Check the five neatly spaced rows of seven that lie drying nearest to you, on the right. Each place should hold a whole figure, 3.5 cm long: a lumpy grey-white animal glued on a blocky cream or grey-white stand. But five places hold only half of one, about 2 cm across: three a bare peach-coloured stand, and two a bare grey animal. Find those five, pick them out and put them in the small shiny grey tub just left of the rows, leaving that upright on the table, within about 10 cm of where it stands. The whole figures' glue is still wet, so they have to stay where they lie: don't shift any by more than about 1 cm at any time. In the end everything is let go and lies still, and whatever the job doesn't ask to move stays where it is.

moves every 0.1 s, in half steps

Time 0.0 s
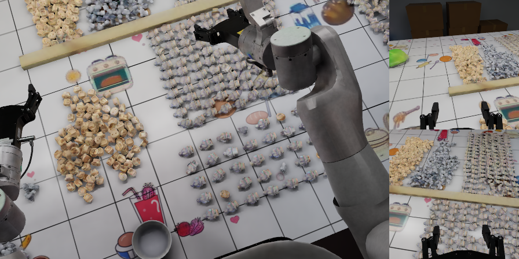C569 R509681375457558569586503551070e576671267 L411685338482527595598499519070e444679200

R514504486501486492460
R528508472502472484460
R545512468504468478471
R545514468506468479490
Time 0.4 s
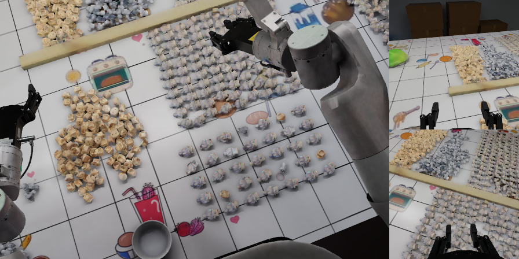C569 R513682369450561561574494567031e590665269 L411685338482527595598499519070e444679200

R545516466504466478500
R545518466502466477500e604428515
R547516469504466478500
R549516468505466476500
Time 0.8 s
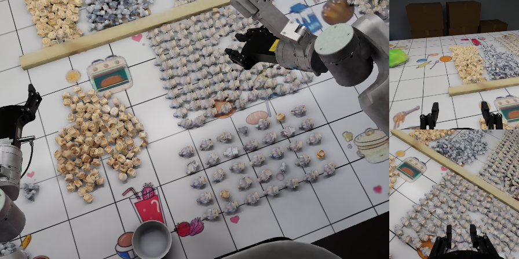C569 R520684363445566550556485581030e608654272 L411685338482527595598499519070e444679200

R547518467505466476500
R545518466504466478500
R545518466504468478500
R545520468504468478500
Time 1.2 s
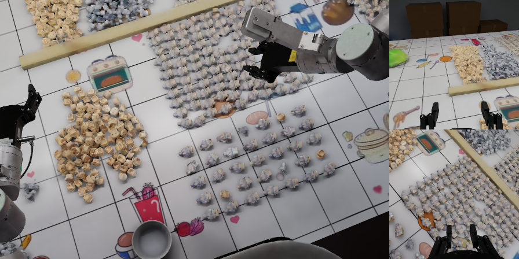C569 R528687354444574537528475593030e620639273 L411685338482527595598499519070e444679200

R542520465504466480500
R543518467502466479500
R545518468502466477500
R543516472504466478500
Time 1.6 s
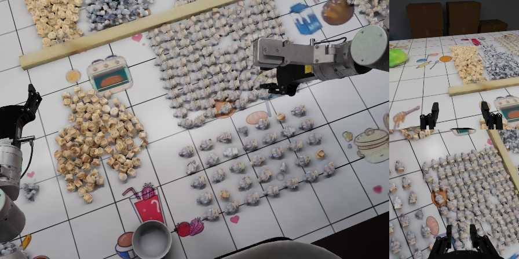C569 R536691347447581524499471596030e625629273 L411685338482527595598499519070e444679200

R541516471505468481500
R541516471505468481500
R541518467504466480500
R539518466502466479500
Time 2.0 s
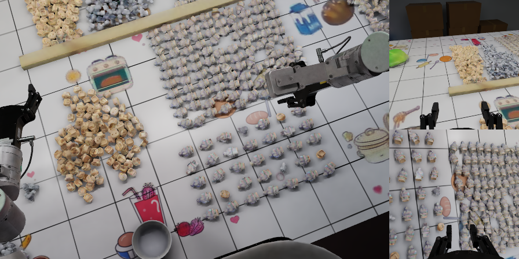C569 R543694341453587516475470592030e627623273 L411685338482527595598499519070e444679200

R538518468504466480500
R536518469503466482500
R537518467503466482500
R536518469503468482500
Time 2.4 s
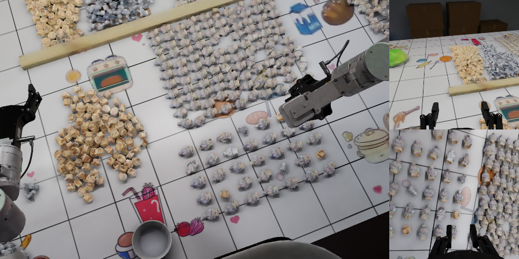C569 R552699333464593506446474580030e628619273 L411685338482527595598499519070e444679200

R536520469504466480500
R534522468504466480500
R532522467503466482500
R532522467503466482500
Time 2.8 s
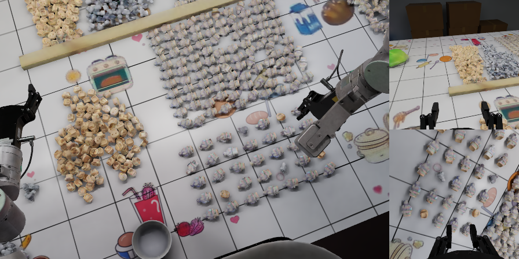C569 R558703328475597502427480565030e629617273 L411685338482527595598499519070e444679200

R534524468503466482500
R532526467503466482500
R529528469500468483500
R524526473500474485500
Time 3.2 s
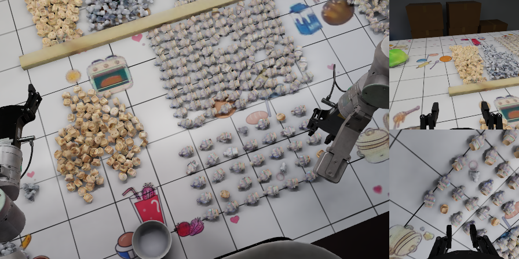C569 R565708322488599500411490545030e629617273 L411685338482527595598499519070e444679200

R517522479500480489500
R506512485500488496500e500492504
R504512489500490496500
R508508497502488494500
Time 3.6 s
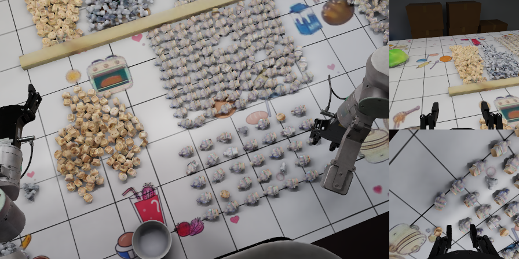C569 R568711319494600499407495535030e629617273 L411685338482527595598499519070e444679200

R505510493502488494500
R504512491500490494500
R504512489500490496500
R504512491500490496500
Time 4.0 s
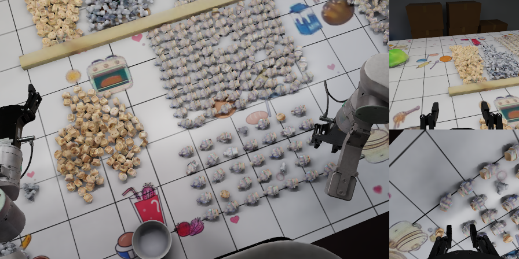C569 R570713318499600500404499527030e629618273 L411685338482527595598499519070e444679200

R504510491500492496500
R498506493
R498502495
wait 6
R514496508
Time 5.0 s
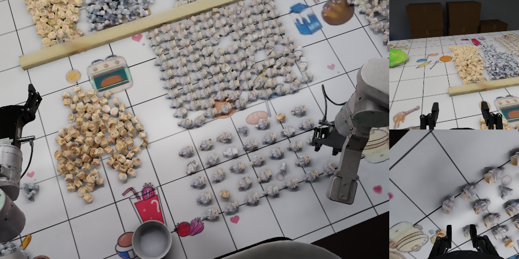C569 R570714317500600500403500524030e629618273 L411685338482527595598499519070e444679200

R528492517
R542492525
R537492525
R532494521
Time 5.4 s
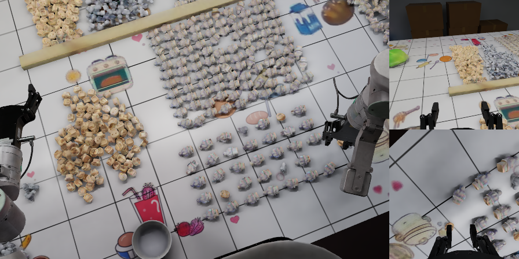C569 R576713320500600500403500524030e629615273 L411685338482527595598499519070e444679200

R520496514
R517500511
R515502510
R517504511
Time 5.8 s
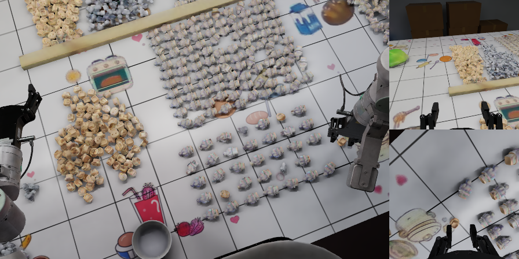C569 R579713322500600500403500524030e630614273 L411685338482527595598499519070e444679200

R515504510
R515504510
R517504511
R512502507
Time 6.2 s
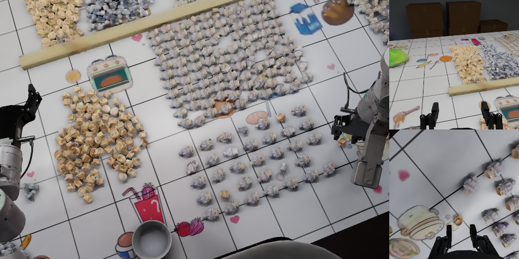C569 R581714324500600500403500524030e630614272 L411685338482527595598499519070e444679200

R507500505
R504498501
R504498501
hold
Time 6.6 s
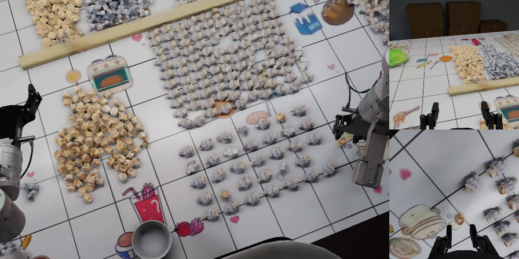C569 R582714324501600500403501524030e630613272 L411685338482527595598499519070e444679200

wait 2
R501512503
R501522503
R500520500
R498516499
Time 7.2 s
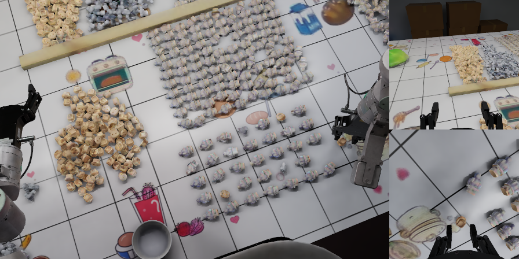C569 R582717325501600500403501525030e629615273 L411685338482527595598499519070e444679200

R498516499
R499518497
R499518497
R498516499
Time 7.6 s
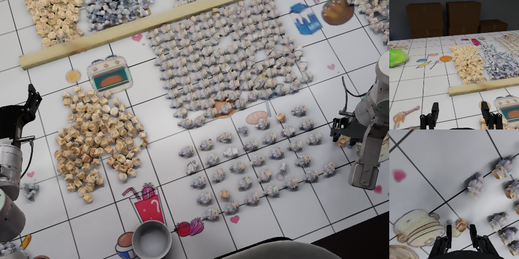C569 R582720325501600500403501524030e629617273 L411685338482527595598499519070e444679200

R498516499
R500510500
R499504497
hold
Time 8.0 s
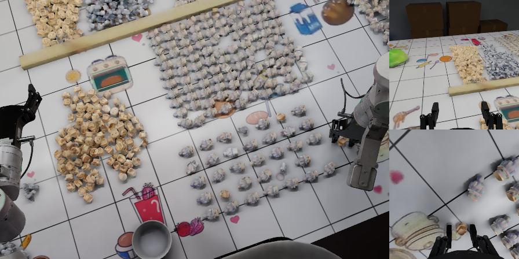C569 R582722325501600500403501525030e629618273 L411685338482527595598499519070e444679200

hold
R500502500500500500470
R500502500500500500470
R498502499500500500481
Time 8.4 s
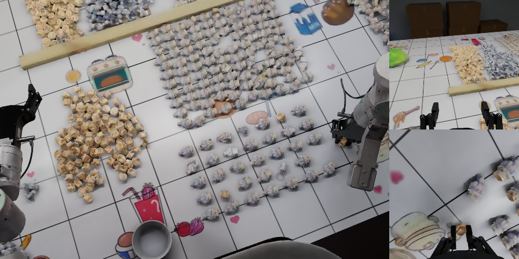C569 R582722325501600500403501524016e629618273 L411685338482527595598499519070e444679200

R500500500500500500484
R500500500500500500484
R500500500500500500484
R500484500
R500470500
R502456505
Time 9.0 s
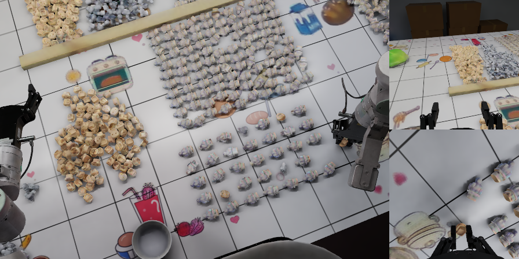C569 R582720323500600499403501525016e629617273 L411685338482527595598499519070e444679200

R502448507
R502466507
R502484507
R501494503
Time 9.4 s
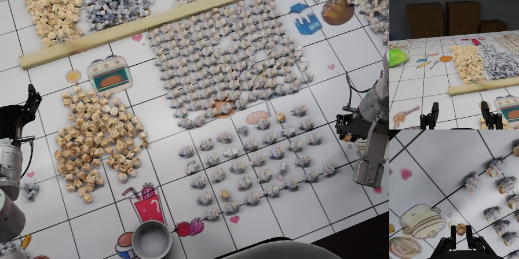C569 R582714324501600500403501525016e630613272 L411685338482527595598499519070e444679200

R501496503
R501496503
R500496504
R500498504
R499498502
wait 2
R478498489
R457496477
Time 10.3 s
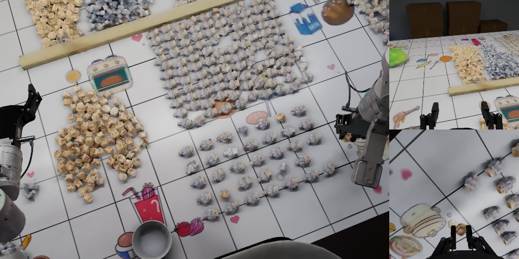C569 R580713323502600500403501525016e630614273 L411685338482527595598499519070e444679200

R438494467
R432494465499500502490
R430496464
R428498463
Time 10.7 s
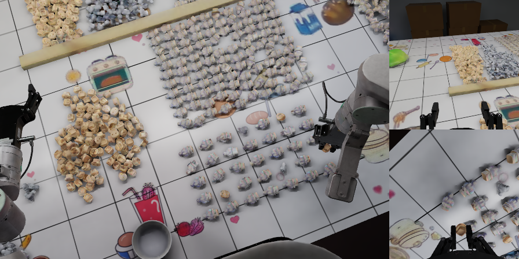C569 R568712317502600500403501526016e628619274 L411685338482527595598499519070e444679200

R431498462499500502490
R429496462e482530519
R429496462e479528522
R431494469501500503490
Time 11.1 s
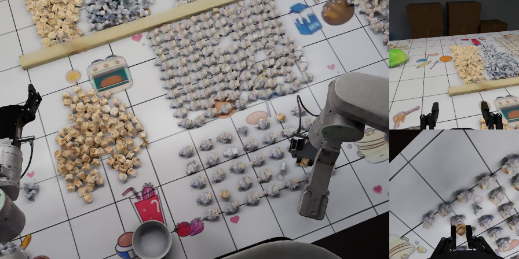C569 R555711309501600500404501527016e624625278 L411685338482527595598499519070e444679200

R429494468
R430496464
R430496466
R432492471502500501490
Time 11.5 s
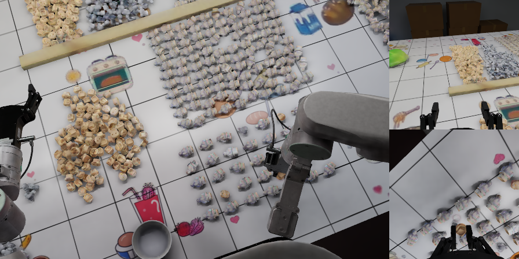C569 R544711303501600499404501528016e619629284 L411685338482527595598499519070e444679200

R429490472
R429490472
R430492470
R431494469501498503490
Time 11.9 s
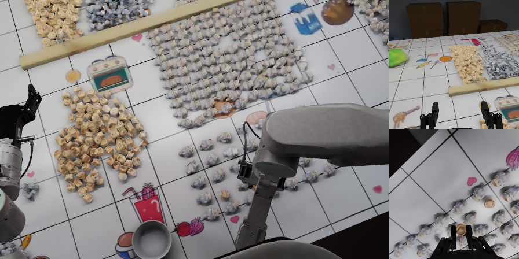C569 R531710296501600500404501530016e608629295 L411685338482527595598499519070e444679200

R431494469
R433496467e425496548
R433498467500500500490e420496546
R433496469
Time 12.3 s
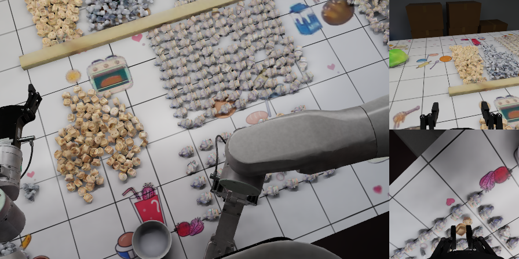C569 R517709289500600499405501531016e592629304 L411685338482527595598499519070e444679200

R433498469
R435500464
R435500464500500500490e411494525
R433500463e408490522
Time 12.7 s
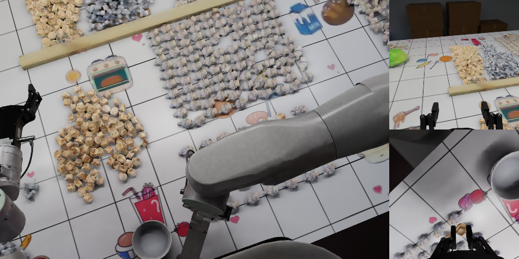C569 R505710282500600499405501532016e579630309 L411685338482527595598499519070e444679200

R433500469
R433502467
R435504464500500500490
R436506460e409486501
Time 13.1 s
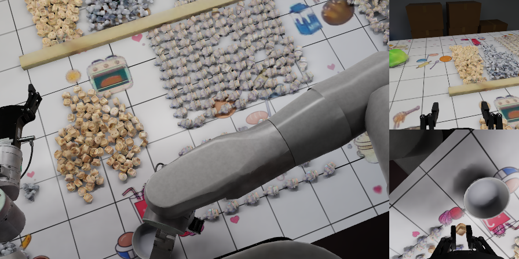C569 R492710277500600500405500532016e562631310 L411685338482527595598499519070e444679200

R440508461e415478499
R448506480
R458506481503500499490
R469510481
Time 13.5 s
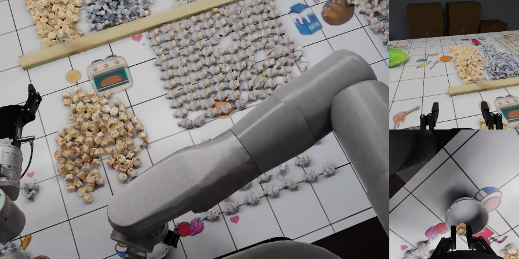C569 R481711270500600500405500532016e548629309 L411685338482527595598499519070e444679200

R477514482e461482495
R484514485e466476500
R486508499
R490506498
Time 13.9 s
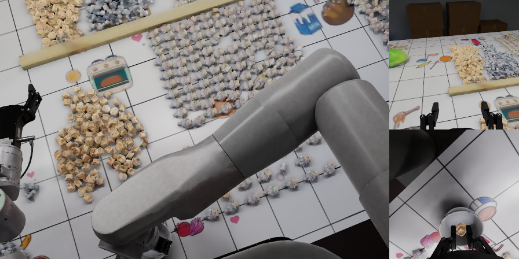C569 R478713268500600500405500532016e542627308 L411685338482527595598499519070e444679200

R496510499
R501516498e491490501
R501518496e491490501
R501514503
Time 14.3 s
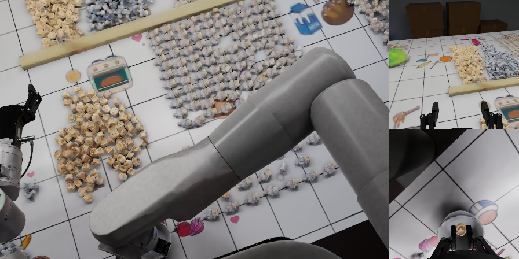C569 R477716268500600500405500533016e541626307 L411685338482527595598499519070e444679200

R500508500
R501504498
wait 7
R500500500500502500514
R500500500500502500514
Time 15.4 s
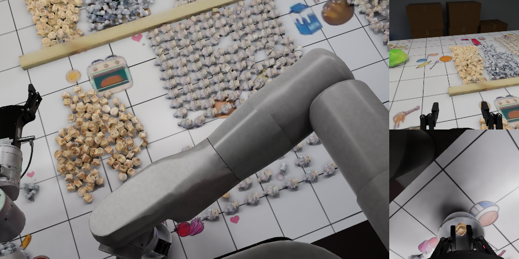C569 R477717268501600500405501533022e540626307 L411685338482527595598499519070e444679200

R499500502500500500512
hold
hold
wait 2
R500488500
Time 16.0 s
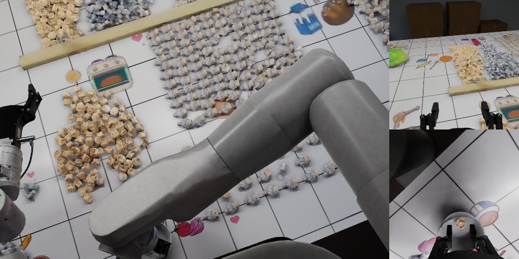C569 R477716268501600500405501533029e541626307 L411685338482527595598499519070e444679200

R500476500
R515470517
R530472533
R546480548
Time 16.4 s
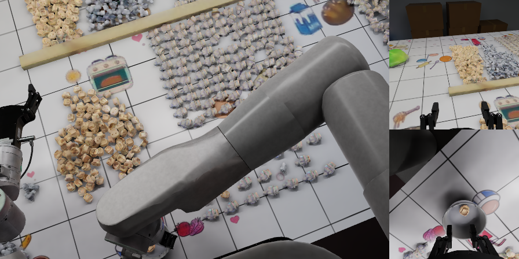C569 R480712270501600500405501532029e544623309 L411685338482527595598499519070e444679200

R551484552e557454524
R554490555e560452523
R553490562
R555492558
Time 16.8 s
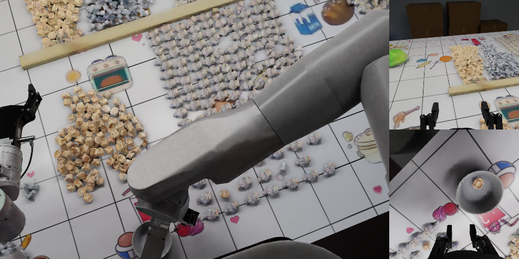C569 R492709281501600499405501532029e557615314 L411685338482527595598499519070e444679200

R555494556
R555496556
R555496556
R555498556e561466498
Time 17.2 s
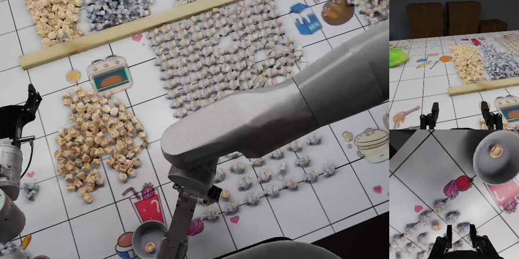C569 R501709291501600500405501532029e569611315 L411685338482527595598499519070e444679200

R554498555e560466495
R555496556
R555498556
R555500556
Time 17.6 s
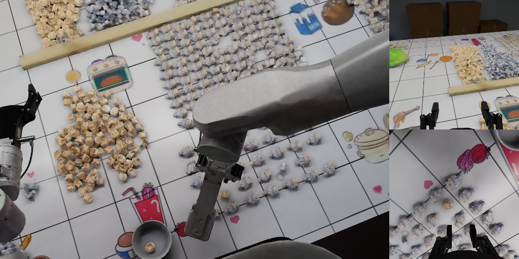C569 R513709302501600499405501531029e581605313 L411685338482527595598499519070e444679200

R554500555
R555500558
R555500556
R555500556
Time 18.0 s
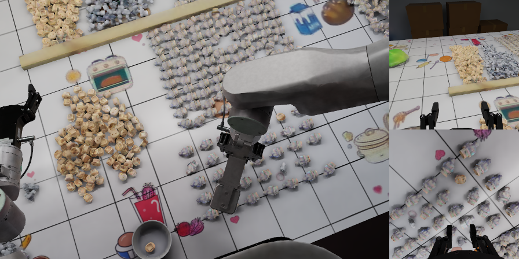C569 R523709313501600499405501531029e591603310 L411685338482527595598499519070e444679200

R555502556
R555504556
R555504556
R556504554
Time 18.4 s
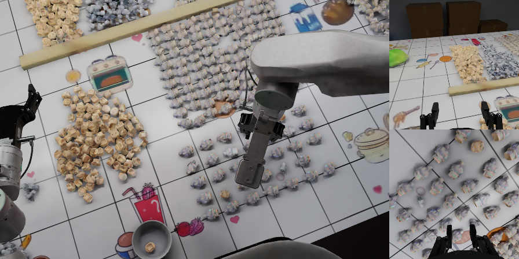C569 R534710323501600500405501532029e598601307 L411685338482527595598499519070e444679200

R554506553
R534504533
R530504529
R529506531
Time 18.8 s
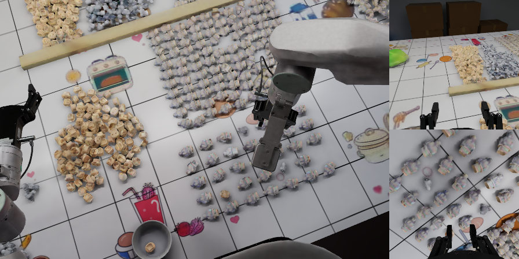C569 R541711331500600500405501532029e601601305 L411685338482527595598499519070e444679200

R534506533
R522504520
R518508515
R516510515
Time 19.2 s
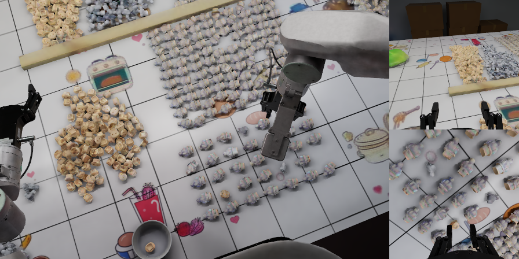C569 R544711335500600500405500532029e603601304 L411685338482527595598499519070e444679200

R516512513
R516510508
R514508508
R512508507
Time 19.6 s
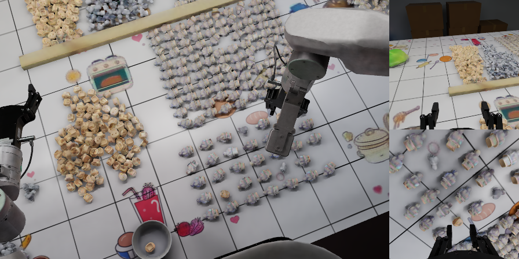C569 R547713338500600500405500532029e603602304 L411685338482527595598499519070e444679200

R512510509
R512508507
R509506504
R504504500
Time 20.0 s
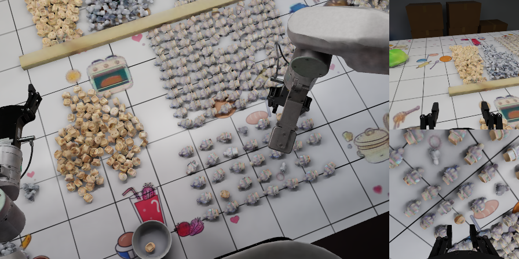C569 R549714339500600500405500533029e603602304 L411685338482527595598499519070e444679200

R503502497
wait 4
R500514500
R500522500
R500518500
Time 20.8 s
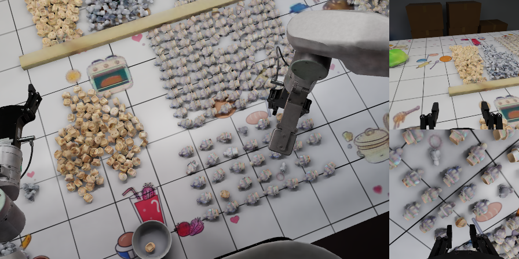C569 R549717339501600500405501533029e602603304 L411685338482527595598499519070e444679200

R500516500
R499516502
R500516500
R497516501
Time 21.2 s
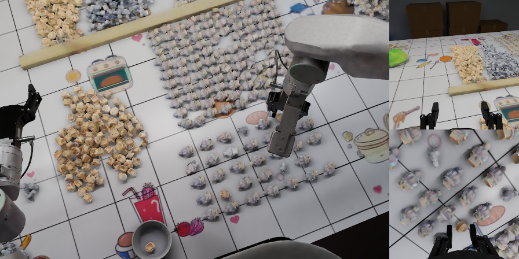C569 R549719339500600500405501532029e601604305 L411685338482527595598499519070e444679200

R499516502
R499516502
R500508500
hold
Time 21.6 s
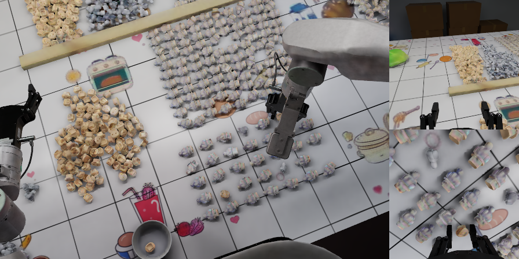C569 R549722339501600500405501533029e600605306 L411685338482527595598499519070e444679200

hold
hold
R499500502502500501470
R499500502500500500470
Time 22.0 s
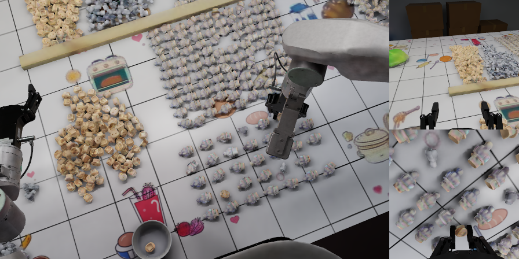C569 R549722339501600500405500532018e600605306 L411685338482527595598499519070e444679200

R500500500499500502482
R500500500500500500481
R500500500500500500481
R500484500
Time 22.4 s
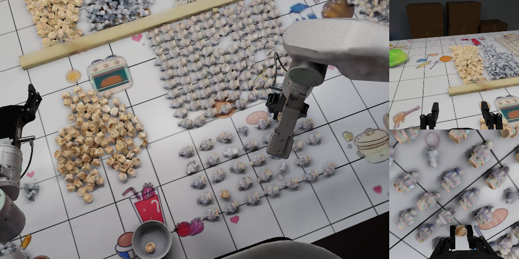C569 R549722339500600500405500533019e600605306 L411685338482527595598499519070e444679200

R498468499
R497456503
R496450505
R496468505
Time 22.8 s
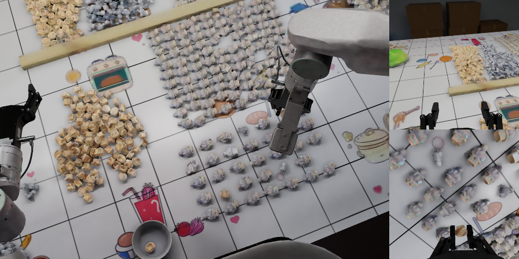C569 R549714338501600500405501532019e603602304 L411685338482527595598499519070e444679200

R496486505
R499496502
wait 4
R481496484
R464494466
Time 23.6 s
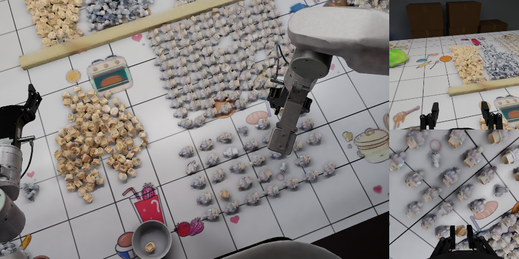C569 R547713337500600500406500533019e603602304 L411685338482527595598499519070e444679200

R451494455
R448494452500500500490
R444494450
R445494448
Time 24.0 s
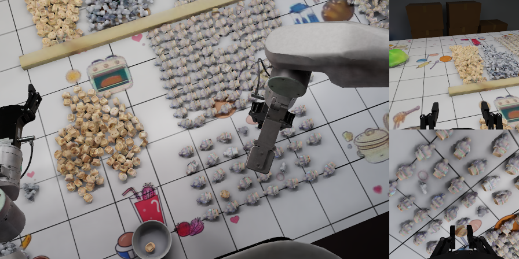C569 R538711329500600500406500534019e600602306 L411685338482527595598499519070e444679200

R448496447
R448498447
R446498447500500500490
R446498447
